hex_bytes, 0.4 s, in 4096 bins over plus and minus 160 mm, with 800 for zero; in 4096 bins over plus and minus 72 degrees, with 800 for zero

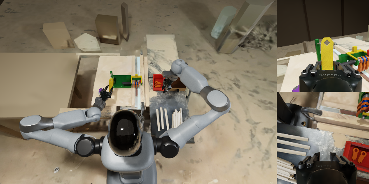R 220 1054 631, -21 98 -5, -20 1 98, 29. L -212 1038 667, 27 23 94, 95 10 -30, 34. Camera 1215, 1 86 51, 100 -2 0

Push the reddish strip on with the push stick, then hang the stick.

800800800800800800B447CF7928E68EF814739FFF
